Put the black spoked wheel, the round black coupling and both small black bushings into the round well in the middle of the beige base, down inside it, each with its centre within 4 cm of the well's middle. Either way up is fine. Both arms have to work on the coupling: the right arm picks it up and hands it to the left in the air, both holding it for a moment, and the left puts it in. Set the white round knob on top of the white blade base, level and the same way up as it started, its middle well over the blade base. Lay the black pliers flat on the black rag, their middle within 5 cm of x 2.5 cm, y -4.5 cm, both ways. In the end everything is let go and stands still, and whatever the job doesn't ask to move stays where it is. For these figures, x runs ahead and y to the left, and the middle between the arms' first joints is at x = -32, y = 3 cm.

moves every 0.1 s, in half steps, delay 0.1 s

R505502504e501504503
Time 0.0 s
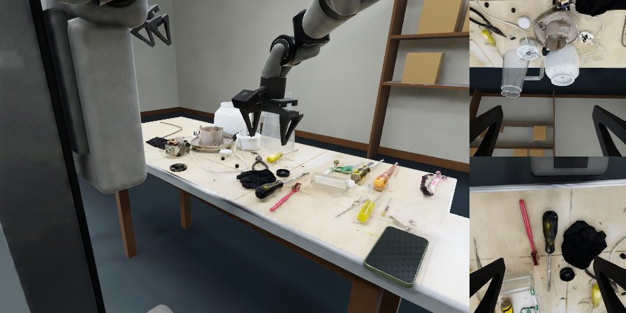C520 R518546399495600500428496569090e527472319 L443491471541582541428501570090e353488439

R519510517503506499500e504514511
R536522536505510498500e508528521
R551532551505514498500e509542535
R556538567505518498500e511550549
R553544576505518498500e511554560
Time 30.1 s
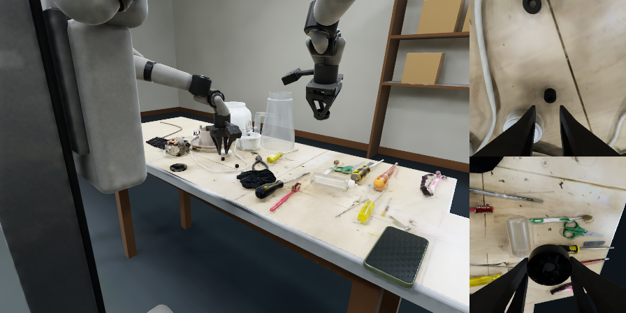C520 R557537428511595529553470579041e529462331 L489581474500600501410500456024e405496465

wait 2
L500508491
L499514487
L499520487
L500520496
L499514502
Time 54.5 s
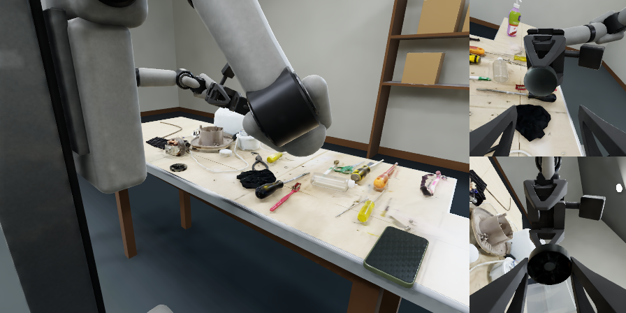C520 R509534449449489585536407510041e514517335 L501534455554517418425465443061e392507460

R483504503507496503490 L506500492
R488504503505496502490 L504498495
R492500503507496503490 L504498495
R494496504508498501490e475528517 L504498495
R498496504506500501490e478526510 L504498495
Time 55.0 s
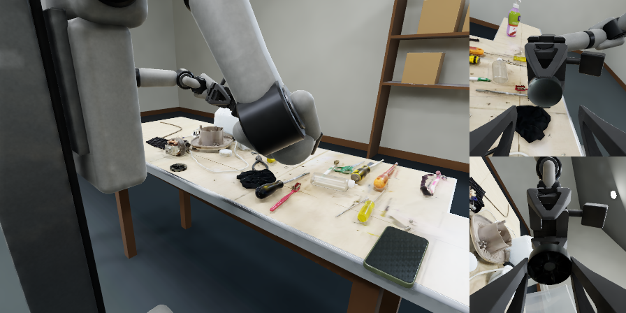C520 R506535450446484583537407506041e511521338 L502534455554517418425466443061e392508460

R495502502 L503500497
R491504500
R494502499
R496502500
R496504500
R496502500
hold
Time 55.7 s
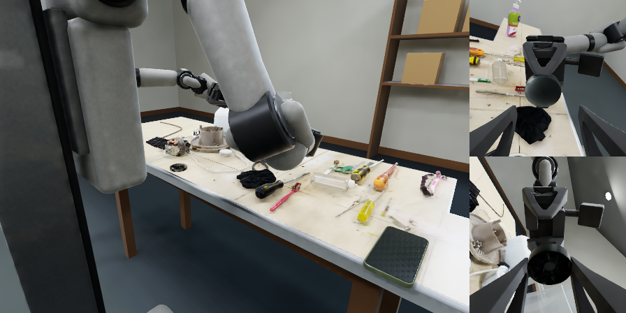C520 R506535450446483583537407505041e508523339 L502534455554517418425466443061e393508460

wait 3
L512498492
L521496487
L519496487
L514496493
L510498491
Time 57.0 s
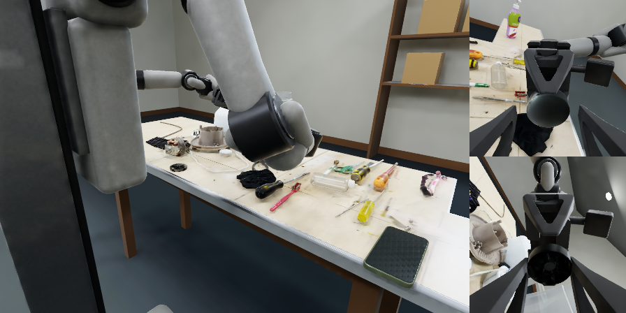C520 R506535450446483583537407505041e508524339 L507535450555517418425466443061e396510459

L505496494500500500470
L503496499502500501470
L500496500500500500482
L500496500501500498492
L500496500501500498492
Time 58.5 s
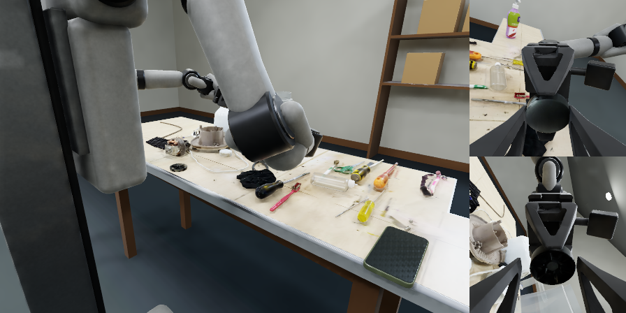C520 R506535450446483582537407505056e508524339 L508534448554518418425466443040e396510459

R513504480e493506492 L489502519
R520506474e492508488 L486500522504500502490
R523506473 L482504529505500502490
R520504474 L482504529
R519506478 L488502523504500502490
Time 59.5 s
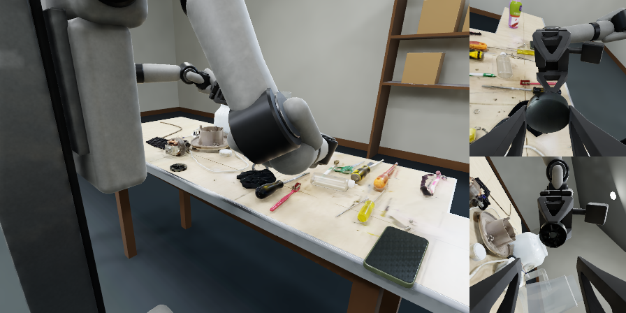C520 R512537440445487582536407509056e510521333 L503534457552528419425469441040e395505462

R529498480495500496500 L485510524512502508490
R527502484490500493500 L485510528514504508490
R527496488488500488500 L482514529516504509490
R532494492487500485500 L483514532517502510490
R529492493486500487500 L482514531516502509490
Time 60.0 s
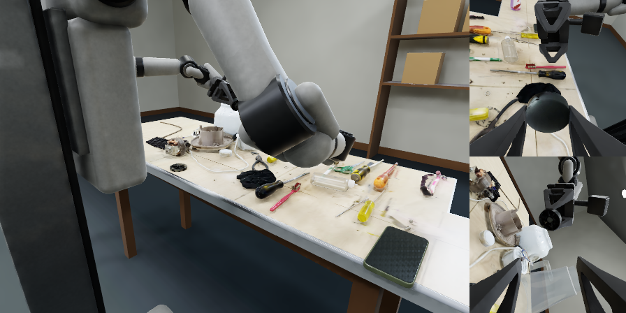C520 R518538436444495583530406515056e513518331 L501535462548539422425473440040e395501464

R524492495489500491500 L484512526512504508490
R525494494488500488500 L484514526514504508490e500470511
R528494495486500487500 L484514526516504509490e499466513
R531490494486500487500 L483510534518502508490
R533488495486500487500 L483508538518502508490
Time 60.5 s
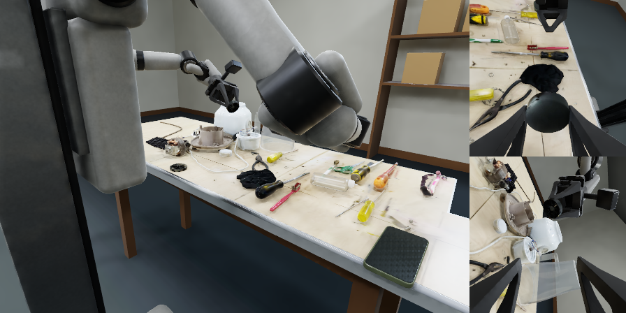C520 R522537435443510581521406526056e518510329 L498538467542551425424475440040e395495466

R527492494490500489500 L484508530515502507490
R526492496490500489500 L484510526512502508490
R528494495486500487500 L481514527514504508490
R535490496484500486500 L480514530517504510490
R537488495486502487500 L481512533518504508490e500468509
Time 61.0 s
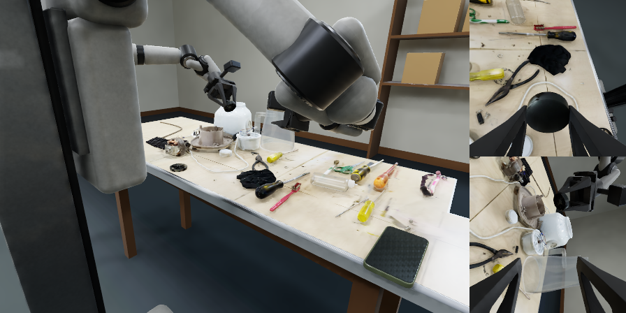C520 R527536434442526578511408538056e523502329 L495540475537564433424480438040e395491468

R530490496490502489500 L484508526512502508490e501468507
R527492494490502489500 L484508530514500508490
R528490495487500490500 L484510535516502507490
R531488494486500487500 L482512536518502508490
R533484495487500485500 L482514531516502509490
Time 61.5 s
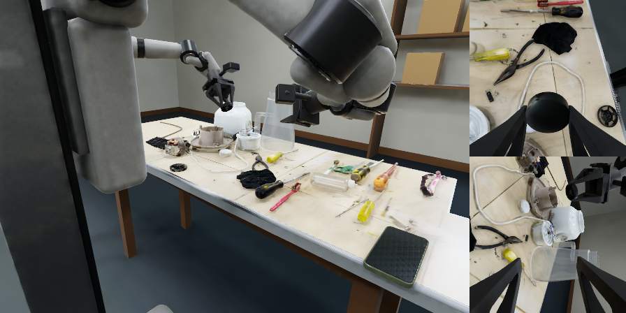C520 R533535433445539574502412548056e526495329 L492541481532574441423484438040e396485469

R527486494490502489500 L483510523512502508490
R528486497489502491508 L481508527514502508490e503474503
R528488495485502489508 L481510529516504509490e503472503
R530482496486500487505 L481508538518504508490
R533480495487500485500 L485506539519502506490
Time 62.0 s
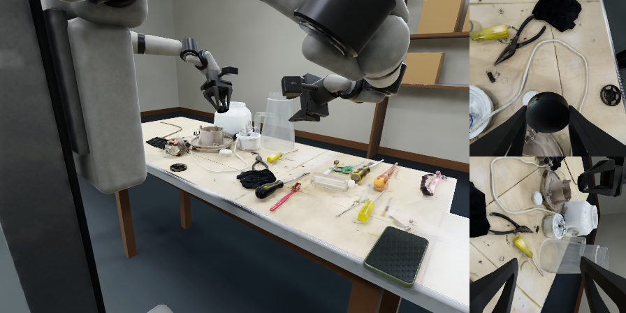C520 R537533431447550568494418556063e528488330 L489543486525582449422485439040e397482470

R528484495490502489500 L485506528515502507490
R524484495490502489508 L482512525512502508490
R527486494488502488508 L481512529514502508490
R528480495486500487505 L481512533518502508490e504476502
R533478495486500487500 L481510533518504508490e504474502
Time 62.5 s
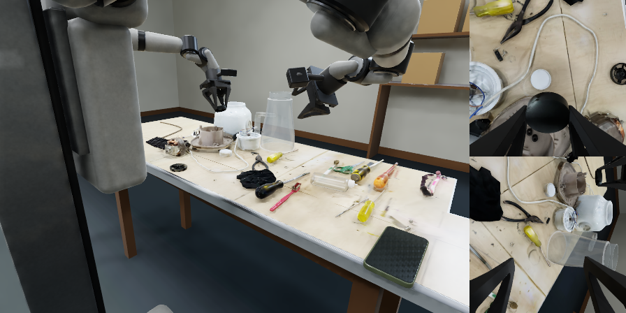C520 R541531430452563561486425565070e530482331 L486545492520589459422490439040e397479470

R528480497490502489500 L483504532515502507490
R522480499491502490508 L484502535515502507490
R521484496487500490508 L483506532516502507490
R526478496486500487505 L482512531516502509490
R529474498489500486500 L482512531516502509490
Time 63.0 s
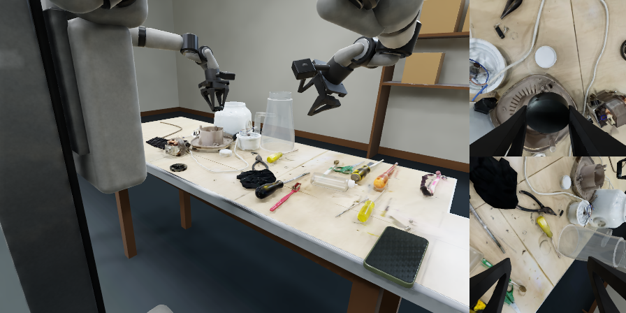C520 R547528428459575552478437574078e531476333 L483546500513595472420493440040e398476470

R519478502493500490500 L483508528513502506490
R520482500491502491508 L487508525513502506490
R519482497487500490508 L486512527516504507490
R523476502488500488505 L482512531518504508490e506484501
R523472502490500489500 L482512531516502507490e506484501
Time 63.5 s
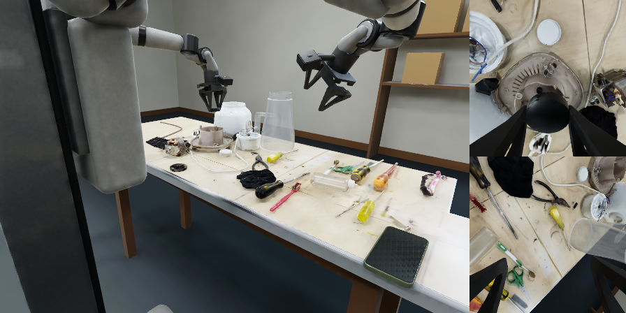C520 R551526427465583544472446579085e531472335 L480548505507598483419496442040e398475470

R519480502491500491500 L488506527513502506490
R514484502493500492505 L490510526511502505490
R512486503494500493505 L492518523511502505490
R512486503496502494500 L491526516509502504490
R513486501495502496500 L492526514508502506490
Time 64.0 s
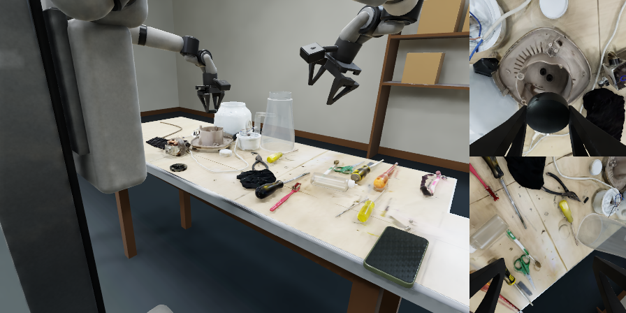C520 R555522426471589536467455583089e532469337 L477551512502600495418499443040e399473470

R511488500495500496500 L491522516506502505490
R510488502495500496500 L491524511506502505490
R505488502 L492520507
R504490502 L495522502
R504492502 L495524502
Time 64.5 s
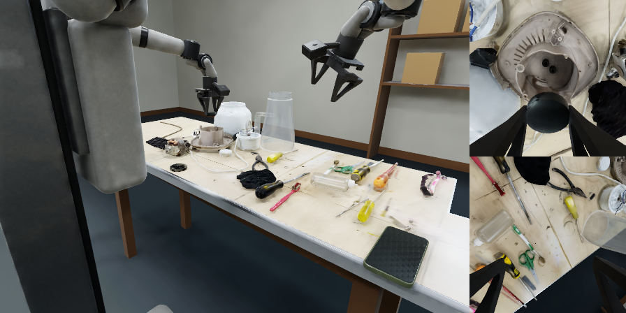C520 R556521426474591533466460585089e532467338 L476554515500600500417500444040e400474470

R502494501 L496524500
R501494503 L496522500
R501494503 L497520501
R501492503 L497520501
R501494503 L498520499
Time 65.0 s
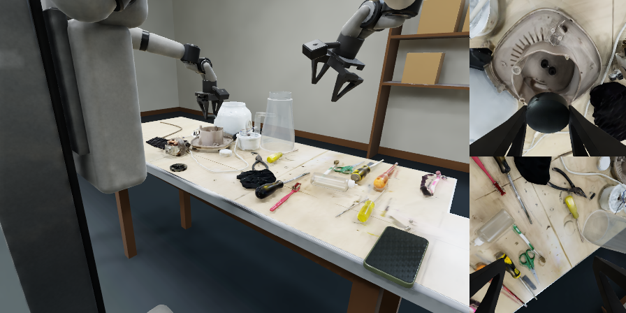C520 R556521426474591533466459585089e532467339 L475557515499600500417499444040e401476470

L498518499
L497516501
L497516501
L497516501
L497518501
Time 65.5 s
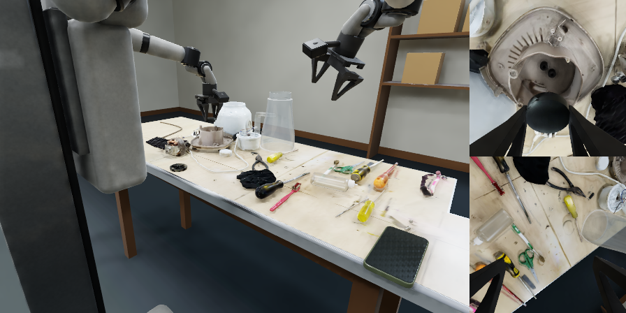C520 R556521426474591533466459585089e532467339 L475560515499600500417499444040e402477470

L498516504
L498516504
L499514502
L498512499
L498510499
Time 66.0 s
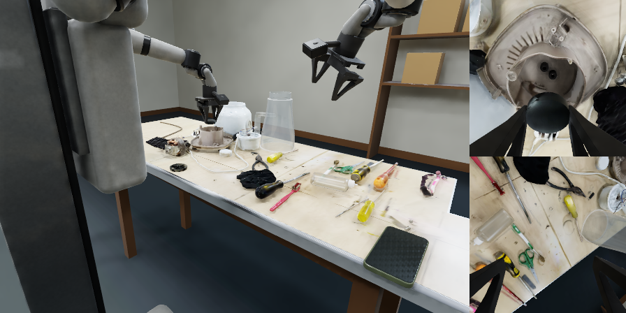C520 R557521426474591533466459585089e532467339 L475562515499600500417499444040e402478470

L497508501
L497506501
L497506501
L497506501
L498506499
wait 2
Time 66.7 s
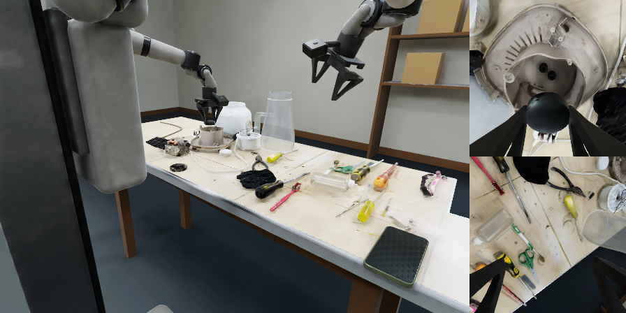C520 R556521426474591533466459585089e532467339 L474563515499600499417499444040e403479470

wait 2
L505512498
L509526495
L507538494
L502542495
L499536497
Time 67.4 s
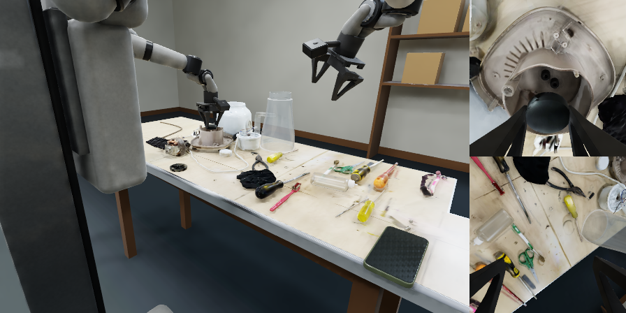C520 R556521426474591533466459585089e532467339 L476569515499600500417499444040e405482469

L501528498
L503524499
L502524501
L500516500500500500514
L501506498500500500509
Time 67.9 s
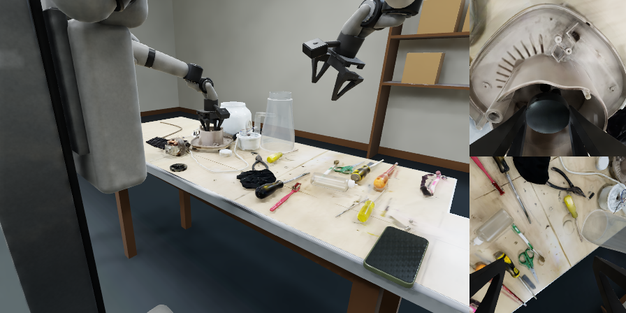C520 R556521426474591533466459585089e532467339 L476575515499600500417499444041e406486469

L500498500500500500507
L500498500
L500476500
L502452501
L498430504
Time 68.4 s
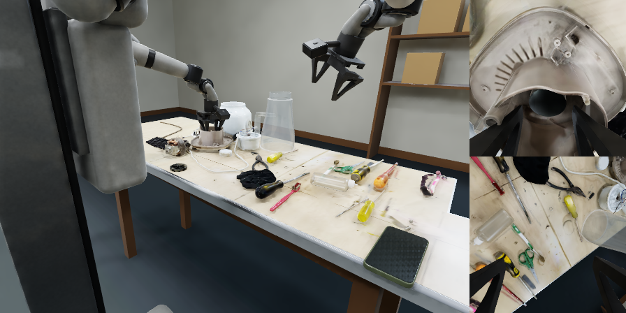C520 R556521426474591533466459585089e532467339 L476574514499600499417499444049e406485469

L494420508
L490420502
L488424492
L482428468502508501513
L473430448502518501513
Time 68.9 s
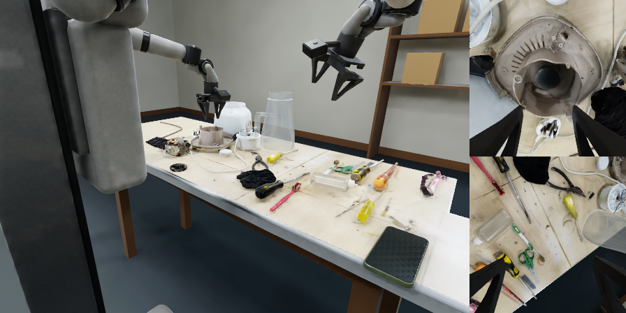C520 R556521426474591533466459585089e532467339 L476554511500600500415500447054e400474470

L470444449499516502516
L471454463501512503510
L479474478501506503506
L488492488
L492500499
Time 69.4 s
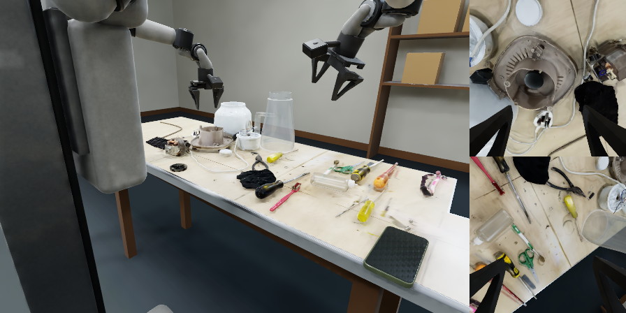C520 R556521426474591533466459585089e532467339 L473545503500600501411501455070e392466469

L492500499
L492500499
L494500499
L495500498
hold
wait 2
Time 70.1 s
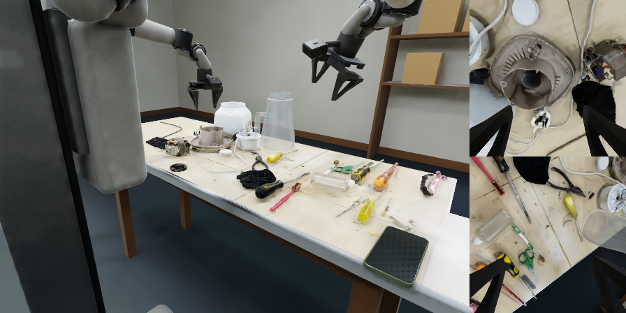C520 R556521426474591533466459585089e532467339 L472546503500600500411500455070e392466468

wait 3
L498510490e500502500
L494536464501504503500e499504497
L484570427503510503500e495506496
L474594392503516503500e493510492
L461598367503518503500e489510491
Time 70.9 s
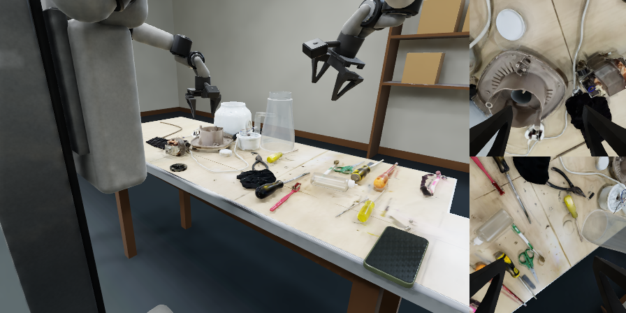C520 R556521426474591533466459585089e532467339 L468557489497600501408497460070e390466468

L452588358503516499500e487508490
L451570355500516496500e485506489
L451548369498514495500e487506490
L462526398499510493500e488504492
L479512438499506493500e494502495
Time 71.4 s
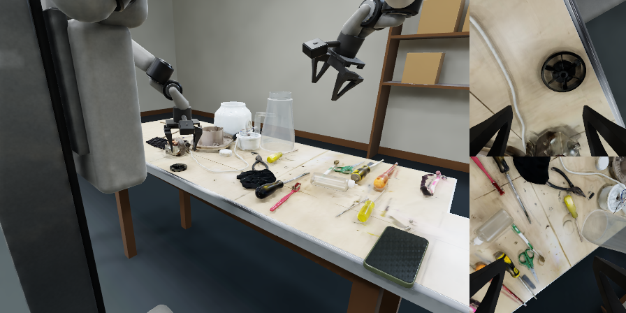C520 R556521426474591533466459585089e532467339 L455574453498600500404498472070e388468465

L496504480e496500498
L505500504
L507498508
L506498507
L506498505
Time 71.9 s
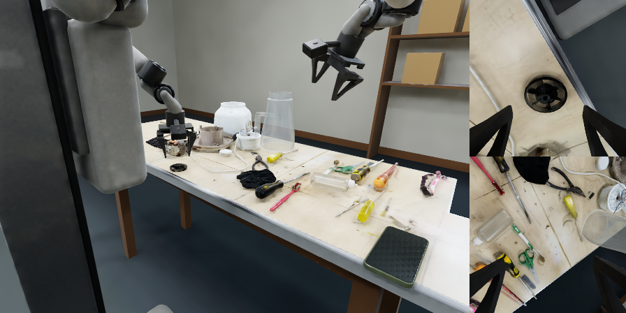C520 R556521426474591533466459585089e532467339 L453575450498600499404498473070e387468465

L506498505
L506498505
L504500502
hold
hold
hold
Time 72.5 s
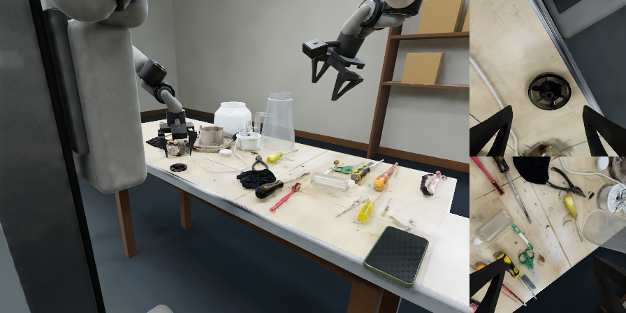C520 R556521426474591533466459585089e532467339 L454575451500600500404500473070e387468465

L498512505
L493522510
L491526511
L494520504
L500516500
L503516497
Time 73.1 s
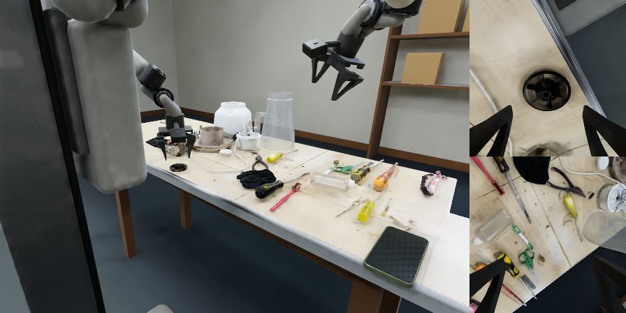C520 R556521426474591533466459585089e532467339 L453578453500600500404500472070e387470465

L502518496
L502516496
L501516498
L502516496
L502514496
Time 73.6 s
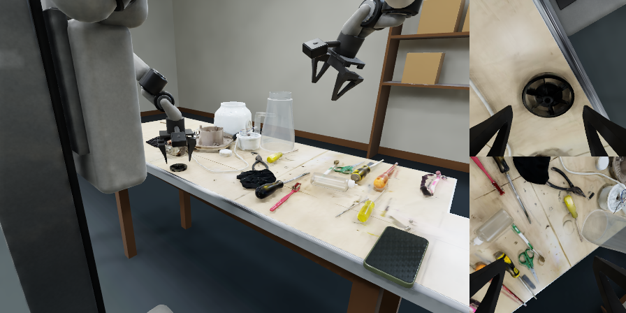C520 R556521426474591533466459585089e532467339 L453581453500600500404500472070e388472465

L502508496
L503504497
L503504499
L503504499
hold
hold
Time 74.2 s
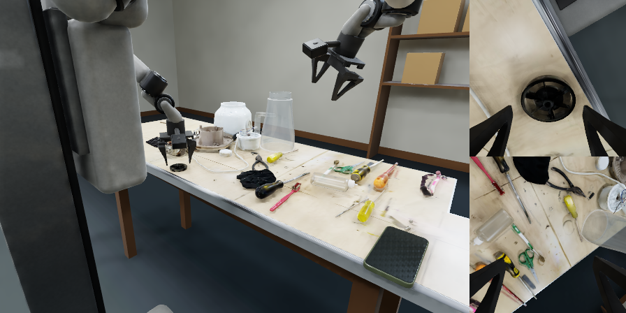C520 R556521426474591533466459585089e532467339 L453582453500600500404500472070e388473465

hold
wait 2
L501508498
L500516496
L498516495
L499512497
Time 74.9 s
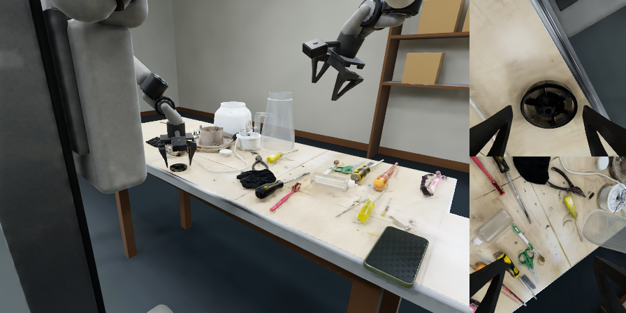C520 R556521426474591533466459585089e532467339 L453585452500600500404500473070e389474465

L500506500500498500474
L500502500500498500474
L498500499499500502485
L498500499501500503491
L499500502502498501491
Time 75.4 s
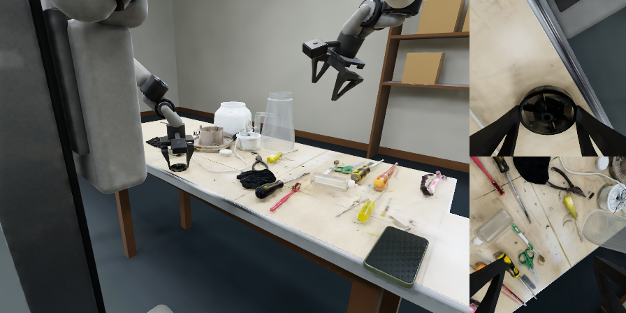C520 R556521426474591533466459585089e532467339 L453586452500600500404500473054e389475465

L499498502500500500491
L499472502
L498446504
L508422526502496501490
L511418544502492501490
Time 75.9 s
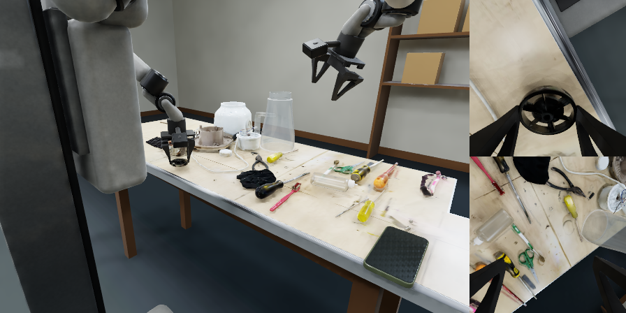C520 R556521426474591533466459585089e532467339 L454579453500600500404500473054e388471465

L520418564500490500490
L526418575501490498490
L524420579502490501490
L519424576502488501490
L515434568502490501490
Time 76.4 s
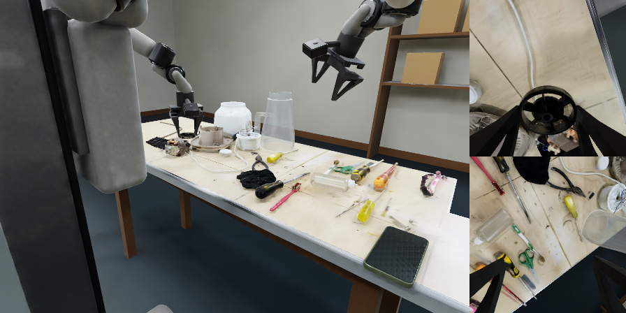C520 R556521426474591533466459585089e532467339 L461558470500600499407500464054e385460464

L512446556502492501490
L505472528
L500490511
L496498500
L494500499
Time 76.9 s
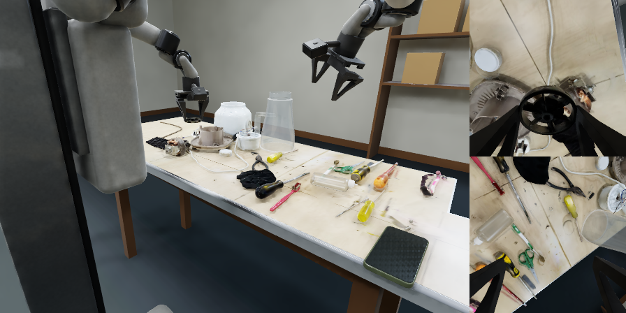C520 R556521426474591533466459585089e532467339 L463551477500600501408501461054e385456464

L494500499
L496500500
hold
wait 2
L507498527500496500490
L518498554500492500490
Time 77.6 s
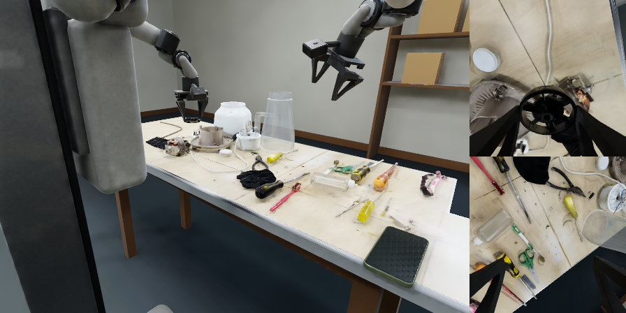C520 R556521426474591533466459585089e532467339 L462552477499600500408499461054e385456464

L531496573501490498490
L538498561499492497490
L533506554496492500490
L531504558498492499490
L534502561498492499490
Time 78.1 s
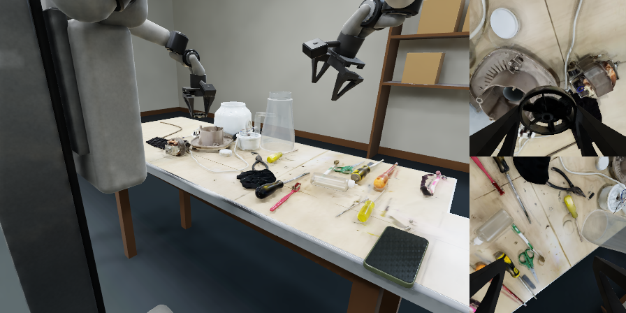C520 R556521426474591533466459585089e532467339 L468550497499600501413500451054e392460467

L535502559498492499490
L535518555498494499490
L531532544498496499490
L523538532498496499490
L521532522
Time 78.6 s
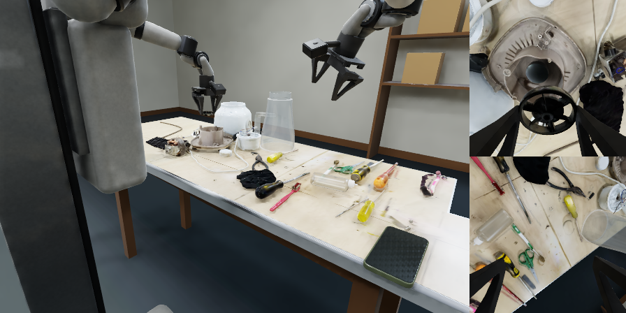C520 R556521426474591533466459585089e532467339 L473554512499600500416499445054e400467469

L516528514
L514526504
L510528498
L510524498
L511518500
